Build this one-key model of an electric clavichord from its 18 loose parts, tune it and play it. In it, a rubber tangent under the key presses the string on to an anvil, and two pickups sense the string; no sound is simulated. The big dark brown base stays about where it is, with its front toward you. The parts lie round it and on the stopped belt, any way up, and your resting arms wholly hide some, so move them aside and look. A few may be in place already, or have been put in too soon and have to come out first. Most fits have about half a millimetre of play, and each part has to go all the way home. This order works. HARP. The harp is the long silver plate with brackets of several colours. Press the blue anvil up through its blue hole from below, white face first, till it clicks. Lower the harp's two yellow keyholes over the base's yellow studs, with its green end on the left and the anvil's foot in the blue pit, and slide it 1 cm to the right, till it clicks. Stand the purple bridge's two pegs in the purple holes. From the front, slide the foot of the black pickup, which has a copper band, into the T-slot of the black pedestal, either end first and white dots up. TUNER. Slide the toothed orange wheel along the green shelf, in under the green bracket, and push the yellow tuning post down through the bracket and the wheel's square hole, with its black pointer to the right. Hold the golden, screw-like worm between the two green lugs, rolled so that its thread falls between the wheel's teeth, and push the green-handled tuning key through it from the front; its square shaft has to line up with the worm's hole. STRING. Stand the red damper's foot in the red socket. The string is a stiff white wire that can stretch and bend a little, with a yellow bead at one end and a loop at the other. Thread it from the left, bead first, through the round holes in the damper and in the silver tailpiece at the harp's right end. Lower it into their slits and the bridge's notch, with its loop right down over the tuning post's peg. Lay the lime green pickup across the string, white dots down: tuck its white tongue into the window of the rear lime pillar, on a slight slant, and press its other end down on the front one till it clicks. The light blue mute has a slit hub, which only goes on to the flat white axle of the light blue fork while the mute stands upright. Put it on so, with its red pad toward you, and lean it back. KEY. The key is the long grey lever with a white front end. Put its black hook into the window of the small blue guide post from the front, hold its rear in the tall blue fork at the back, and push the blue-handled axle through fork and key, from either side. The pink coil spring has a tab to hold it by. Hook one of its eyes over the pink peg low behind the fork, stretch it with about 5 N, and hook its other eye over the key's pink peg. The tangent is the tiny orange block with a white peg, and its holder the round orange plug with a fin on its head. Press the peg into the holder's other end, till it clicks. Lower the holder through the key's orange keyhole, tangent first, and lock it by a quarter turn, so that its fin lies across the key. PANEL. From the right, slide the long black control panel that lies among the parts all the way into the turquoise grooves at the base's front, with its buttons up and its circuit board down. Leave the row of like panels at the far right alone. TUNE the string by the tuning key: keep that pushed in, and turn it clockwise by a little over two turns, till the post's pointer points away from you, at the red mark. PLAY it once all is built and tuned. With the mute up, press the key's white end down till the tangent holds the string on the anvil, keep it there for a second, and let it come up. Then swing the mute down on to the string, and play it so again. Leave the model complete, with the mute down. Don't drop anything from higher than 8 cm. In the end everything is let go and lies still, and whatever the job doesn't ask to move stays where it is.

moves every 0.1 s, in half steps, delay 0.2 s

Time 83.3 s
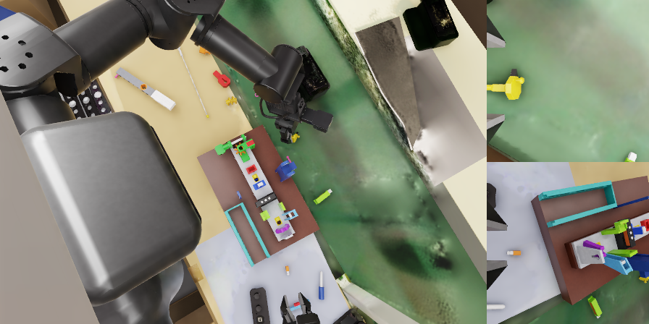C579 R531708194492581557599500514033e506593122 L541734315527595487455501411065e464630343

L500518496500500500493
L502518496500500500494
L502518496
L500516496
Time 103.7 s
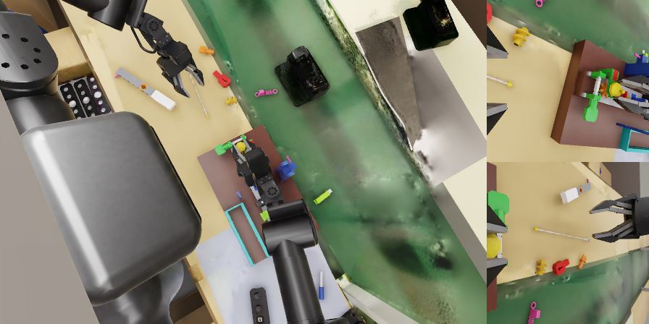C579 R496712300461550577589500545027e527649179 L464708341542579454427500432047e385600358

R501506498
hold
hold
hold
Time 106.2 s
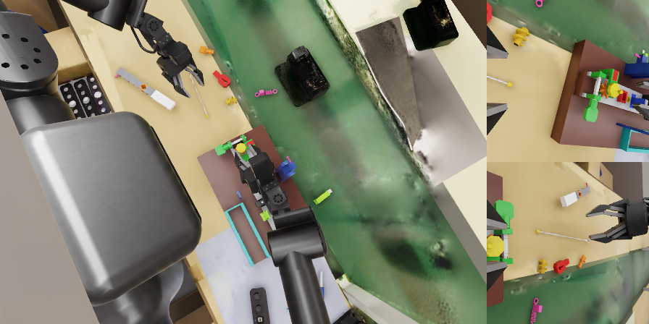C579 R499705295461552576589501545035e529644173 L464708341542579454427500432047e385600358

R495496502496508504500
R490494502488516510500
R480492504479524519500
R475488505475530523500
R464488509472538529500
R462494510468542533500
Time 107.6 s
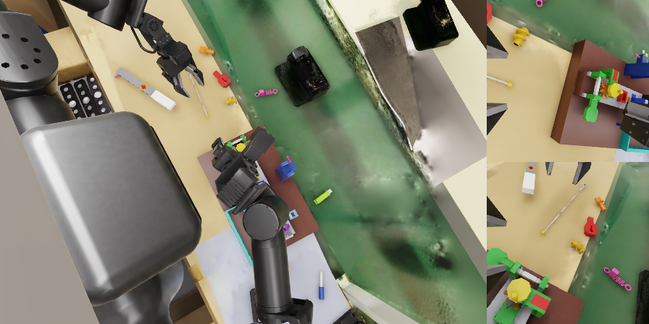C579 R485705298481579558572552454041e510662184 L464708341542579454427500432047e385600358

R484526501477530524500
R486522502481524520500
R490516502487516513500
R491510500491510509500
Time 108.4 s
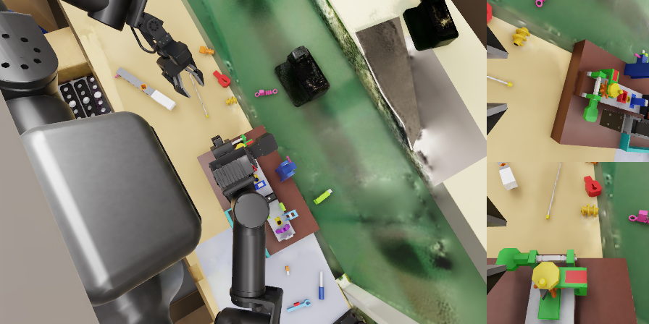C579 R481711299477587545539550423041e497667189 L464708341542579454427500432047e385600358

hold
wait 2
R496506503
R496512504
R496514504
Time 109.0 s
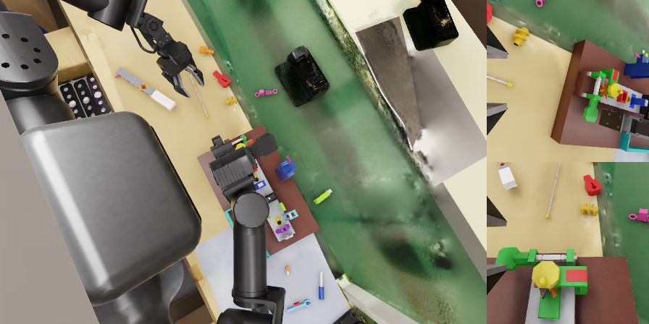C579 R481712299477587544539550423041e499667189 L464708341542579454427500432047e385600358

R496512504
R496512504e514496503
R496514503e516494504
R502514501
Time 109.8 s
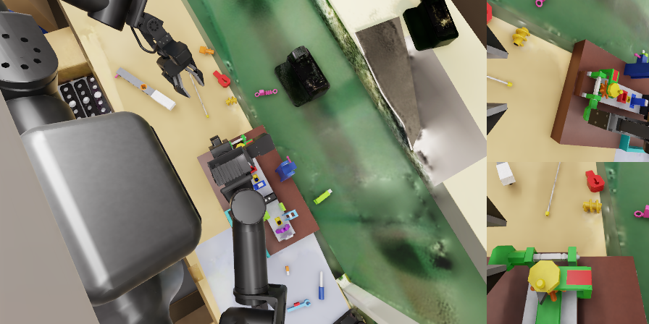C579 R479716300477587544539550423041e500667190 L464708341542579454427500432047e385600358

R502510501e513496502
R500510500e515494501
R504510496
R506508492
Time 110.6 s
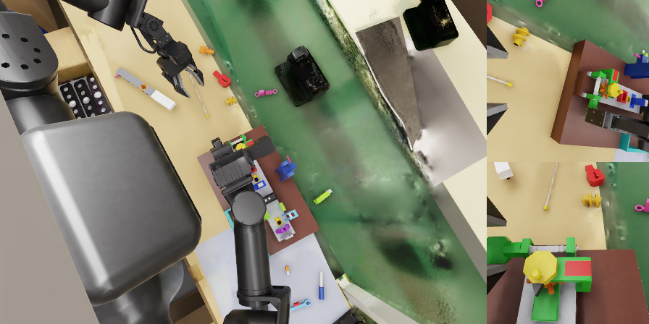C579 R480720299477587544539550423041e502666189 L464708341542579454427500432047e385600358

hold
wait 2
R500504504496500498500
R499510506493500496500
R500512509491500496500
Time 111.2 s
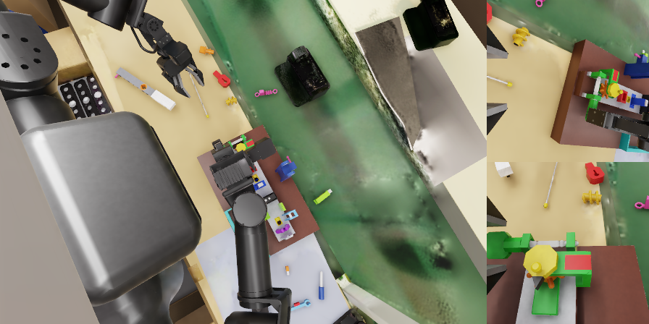C579 R480720298477587544539549422041e502666189 L464708341542579454427500432047e385600358

R501512507496500496500
R501508507
R499506502498500499475
R502502501498500499475e511496505
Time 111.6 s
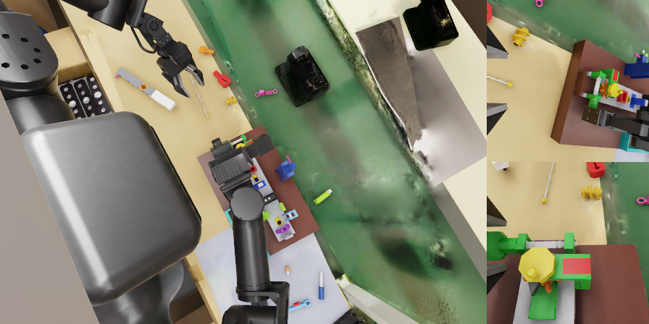C579 R480722299479589541540546421041e502666192 L464708341542579454427500432047e385600358

R502500501500500500483e512496504
R502500501500500500488
R502500501500500500488
R502500501500500500488
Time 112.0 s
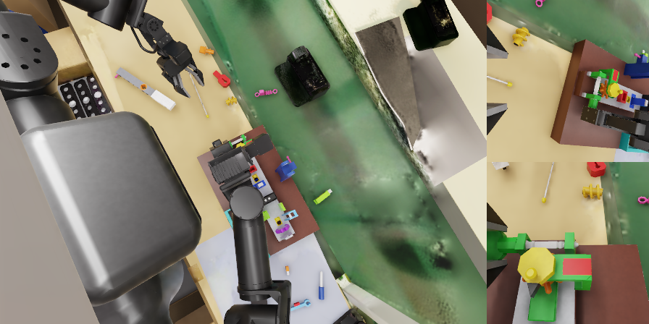C579 R480722299479589540540545421030e503666192 L464708341542579454427500432047e385600358

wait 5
R495500497
R489500495
R484500492
R484500492
R482500491
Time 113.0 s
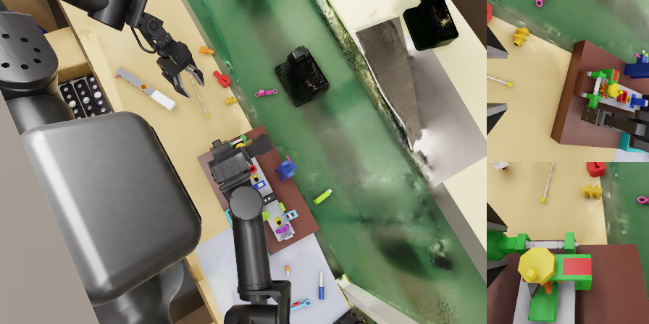C579 R480722299480589540540545420030e503666192 L464708341542579454427500432047e385600358

R479502489
R482502491
R486500493e506498496
R486498493e506498496
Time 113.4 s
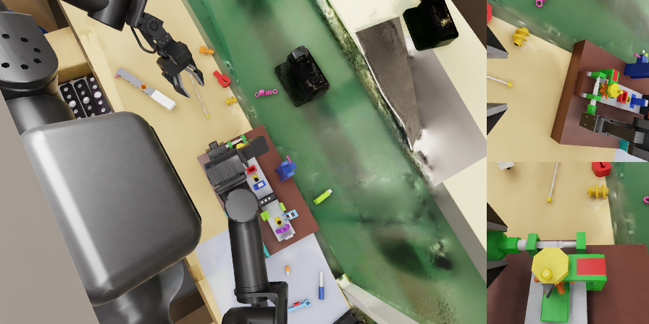C579 R477722298479589540540545420030e502666191 L464708341542579454427500432047e385600358

R486500493
R484500492
R486500493
R484500492
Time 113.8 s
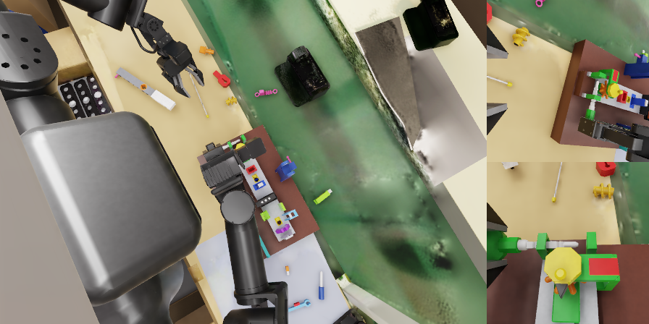C579 R475722297479589540540545420030e502666190 L464708341542579454427500432047e385600358

R484498492
R482498491
R486500493
R486500493
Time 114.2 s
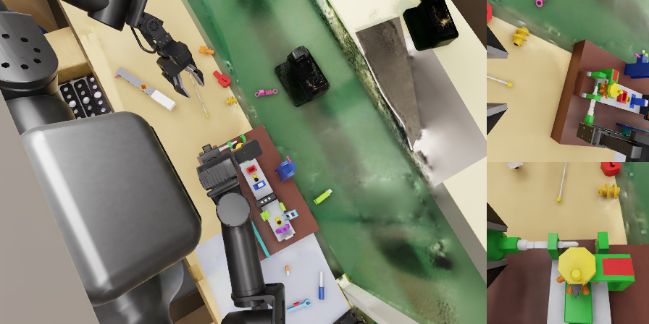C579 R472722296479589540540545420030e501666189 L464708341542579454427500432047e385600358

R484500492
R482500491
R484500492e504498497
R484500492e504498496
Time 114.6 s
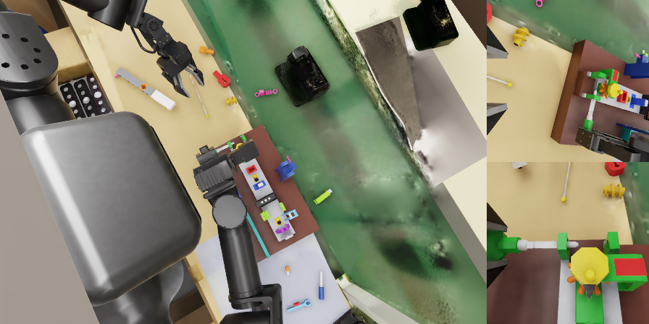C579 R470722295479589540540545420030e500667188 L464708341542579454427500432047e385600358

R487498494
R486496493
R487498494
R491500496
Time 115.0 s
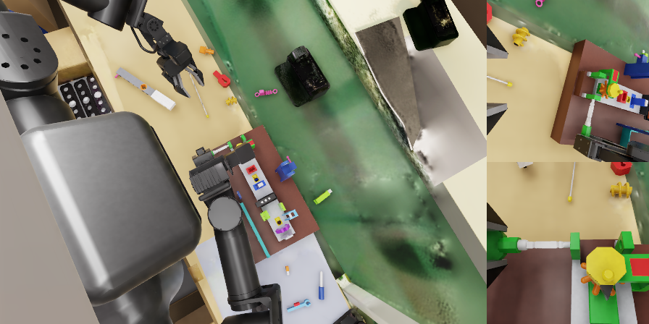C579 R468722293479589540540545420030e500667187 L464708341542579454427500432047e385600358

R497500496
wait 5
L506506501502494505500
L512512504502486510500
L528516503501478516500
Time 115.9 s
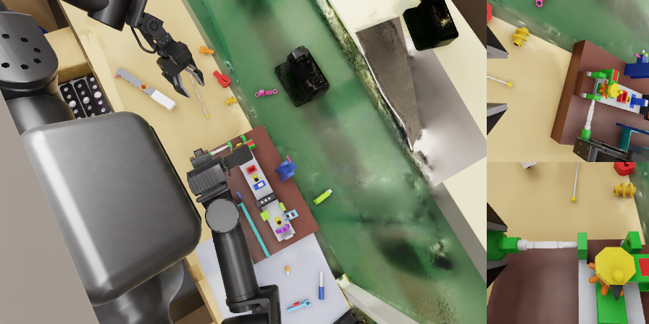C579 R466722292479589540540545421030e499667187 L463709342541579455427499431047e386600358

L537524503501470521500
L548528502501464525500
L552534503500458531500
L559532503502458532508
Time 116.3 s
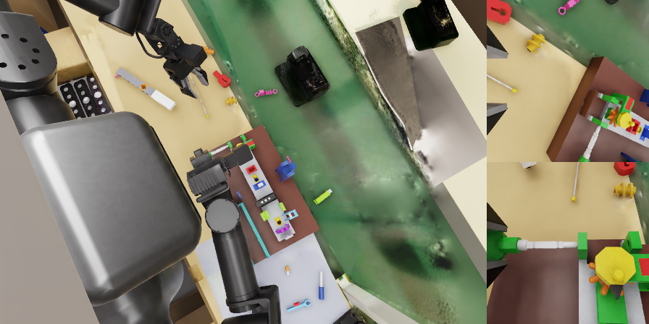C579 R466722292479589540540545421030e499667187 L467714343538585464444490418047e390602360

L560534505502458532508
L559534507503458530510
L558536509503458530506
L555534507501462530505
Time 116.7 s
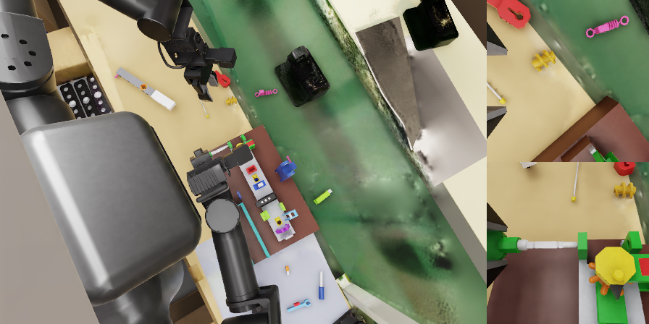C579 R466722292479589540540545421030e499667187 L476722345525594475479481404055e404610364

L550530507502464528500
L542524505503470521500
L534522504501476516500
L521516504501484512500
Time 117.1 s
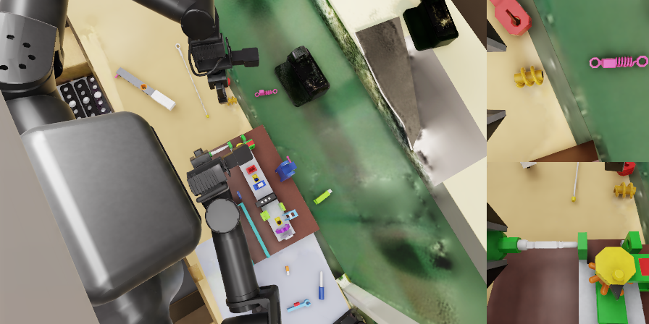C579 R466722292479589540540545421030e499667187 L485729346510598482511481403061e422617364

L514510503501492507500
L509504500
L504500500
hold
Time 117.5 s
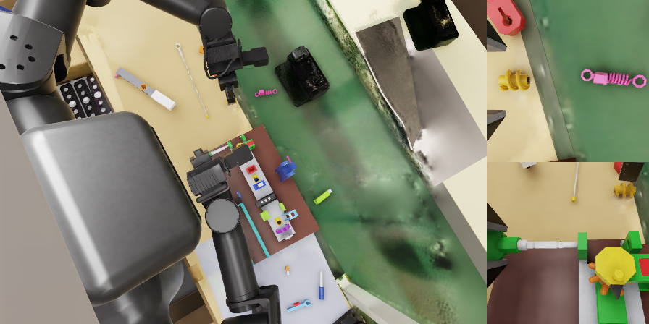C579 R466722292479589540540545421030e499667187 L488731347505598483522482404061e429621363

hold
L504516497500498500486
L505530494500498500486
L503534490500498500491
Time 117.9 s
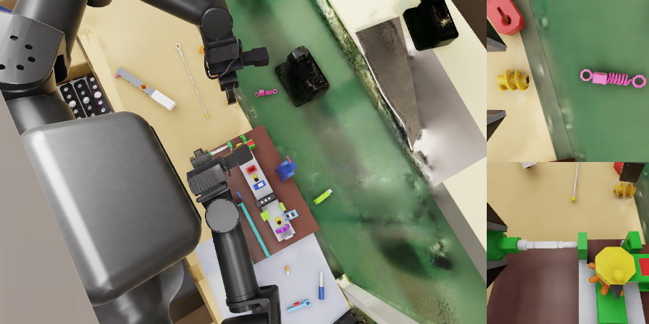C579 R466722292479589540540545421030e499667187 L489732347505598483523482404059e430621362

L499522493
L497518496499500502493
L501518498499500502493
L500518496500500500495
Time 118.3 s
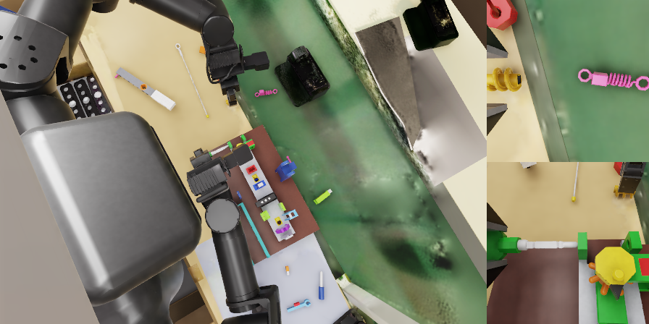C579 R466722292479589540540545421030e499667187 L489737346505598483524483405047e432624361

L500516496
L497516496
L499514497
L499512497
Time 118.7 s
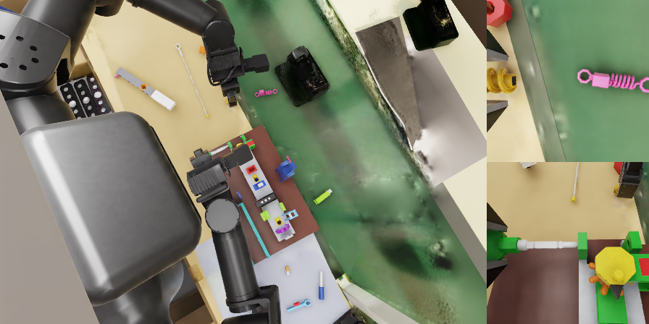C579 R466722292479589540540545421030e499667187 L490740346505598483524483405041e433625360

L501510498
L501506498500500500474
L499502497500500500474
L498500499500500500483
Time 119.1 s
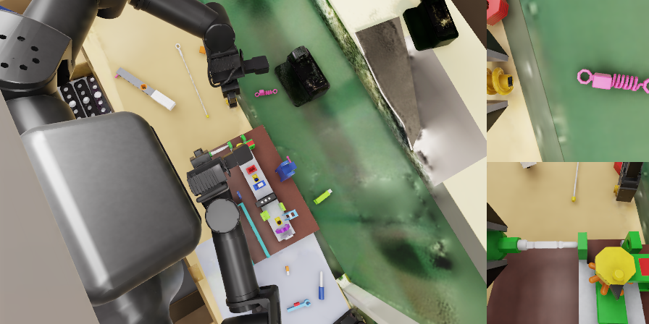C579 R466722292479589540540545421030e499667187 L490742346505598483524482405037e434626360

L498500499500500500489
L500502500500500500489
L500502500500500500489
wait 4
L500478500
L499458497
L505448480481498493490
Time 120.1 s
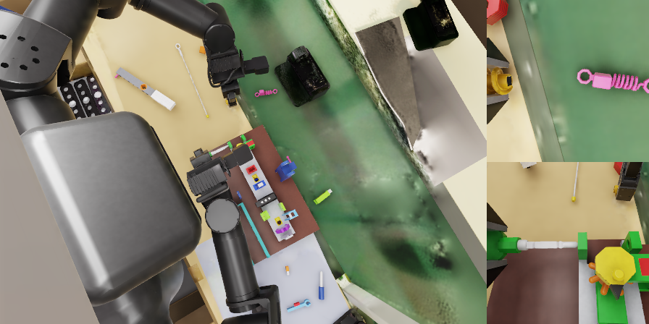C579 R466722292479589540540545421030e499667187 L489741345505598483524483405028e433626360

L510450458463494484490
L506458443450488480490
L503466430442486478490
L498470428439486479490
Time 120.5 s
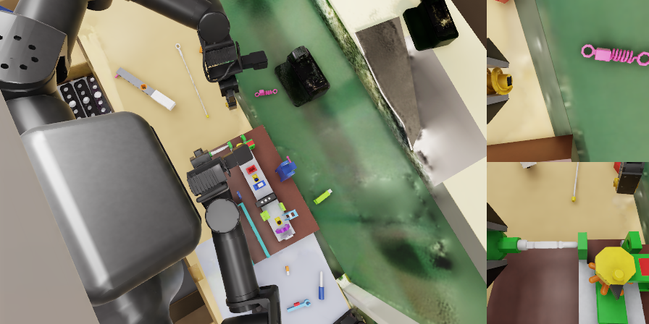C579 R466722292479589540540545421030e499667187 L491732338513593465525462411028e428623362

L499472426437486478490
L497476434444488479490
L495480437449490481490
L497484447458492486490
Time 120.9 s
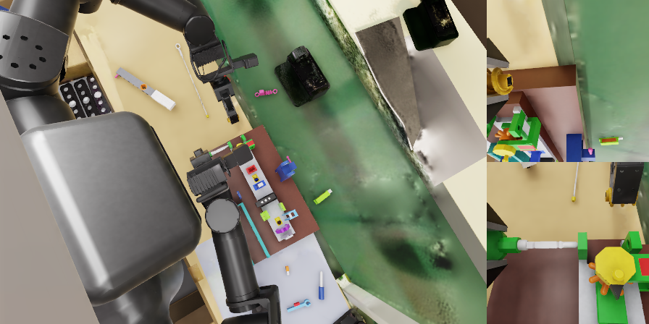C579 R466722292479589540540545421030e499667187 L492724322532564430522423440028e423625361

L497490456467492490490
L499494470479494494490
L499496479487498496490
L500498491492500498490
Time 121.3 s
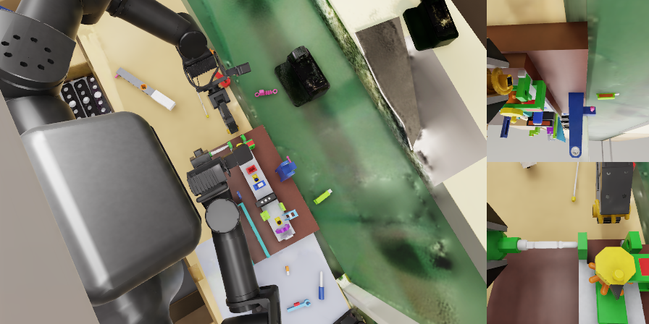C579 R466722292479589540540545421030e499667187 L492720312542538418516408465028e422630359

hold
hold
hold
hold
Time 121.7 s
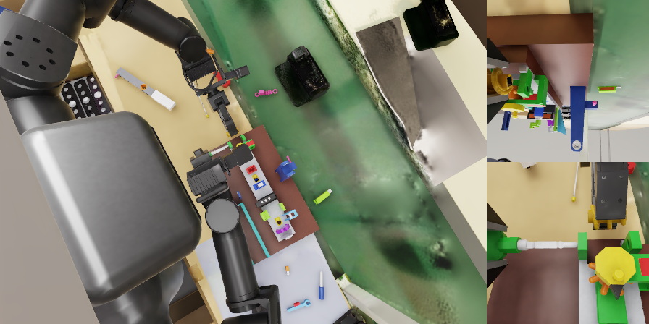C579 R466722292479589540540545421030e499667187 L492720310543534416515406470028e422632358

L503500495
L505500489
L505502485
L506502483
L507500486
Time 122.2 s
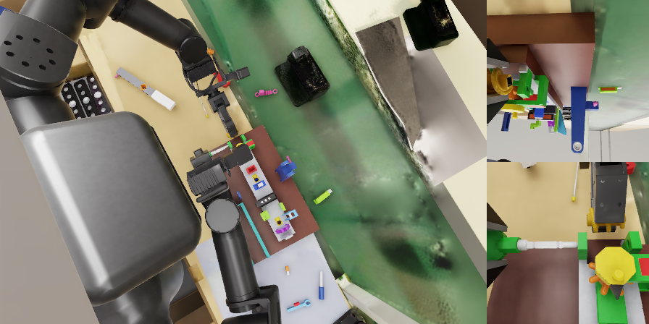C579 R466722292479589540540545421030e499667187 L492721309543534416515406470028e423632358

L508498488
L506498492
L503498495
L504498497
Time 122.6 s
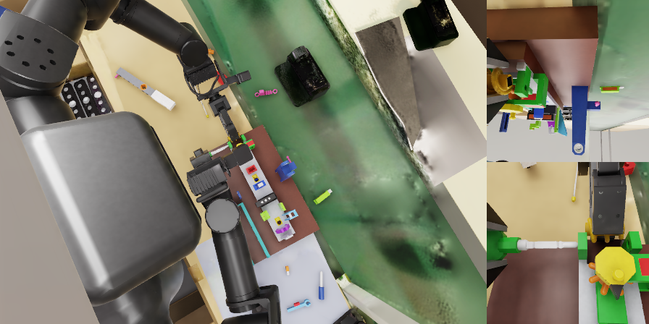C579 R466722292479589540540545421030e499667187 L493721307542534416515406470028e423633358

L504498500
L504498500
L507498499
L508498497
L507498495
L506496492
L505496489
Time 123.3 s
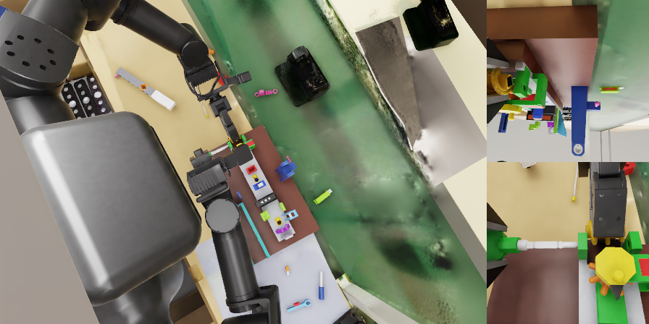C579 R466722292479589540540545421030e499667187 L493721306543534416516406469028e423633357

L504500493
L504500493
L504500491
L504500493
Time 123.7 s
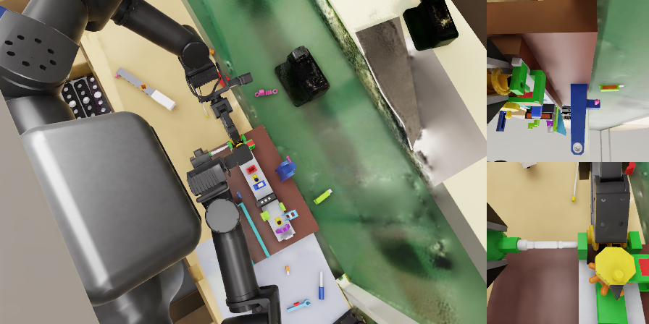C579 R466722292479589540540545421030e499667187 L494721305543534416515406470028e423633357

L504500493
L504500493
L503500495
hold
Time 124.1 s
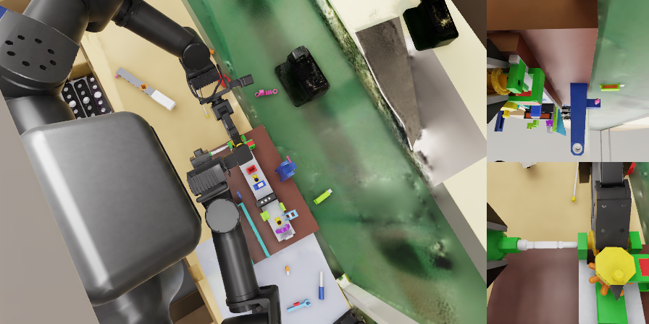C579 R466722292479589540540545421030e499667187 L495721303543534416515406470028e424634357

hold
hold
R502500501502500501490
R504500502505500503490
R505500503507500504490
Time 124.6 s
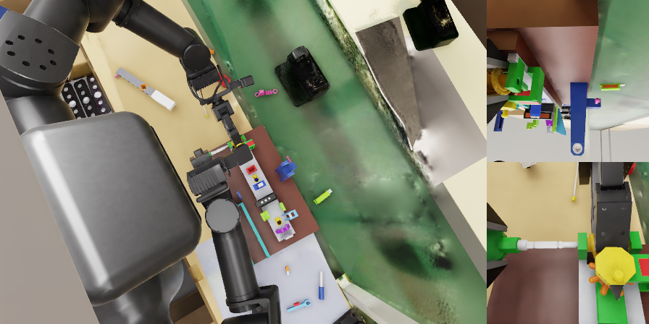C579 R466722292479589540540546421030e499667187 L495721303543534416515406470028e424634357

R506498501505500503490
hold
hold
hold
